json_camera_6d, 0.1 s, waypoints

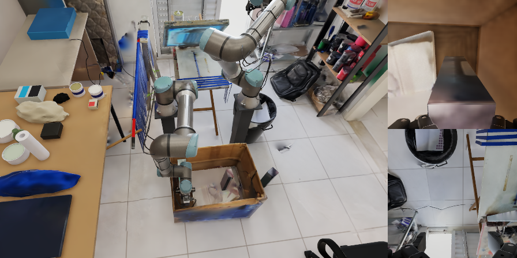R 395 -745 1442, -4 16 99, -100 8 -5, 88. L -66 462 1647, -6 36 93, -99 7 -9, 64. Camera 1119, 0 -61 -79
{"right": {"position": [0.395, -0.745, 1.442], "rotation": [0.082, 0.985, -0.153, -0.996, 0.075, -0.051], "gripper": 0.088}, "left": {"position": [-0.066, 0.462, 1.647], "rotation": [0.100, 0.929, -0.356, -0.993, 0.072, -0.090], "gripper": 0.064}}

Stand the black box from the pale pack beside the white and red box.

{"right": {"position": [0.395, -0.745, 1.442], "rotation": [0.082, 0.985, -0.153, -0.996, 0.076, -0.051], "gripper": 0.088}, "left": {"position": [-0.072, 0.461, 1.678], "rotation": [0.109, 0.929, -0.355, -0.992, 0.078, -0.100], "gripper": 0.025}}
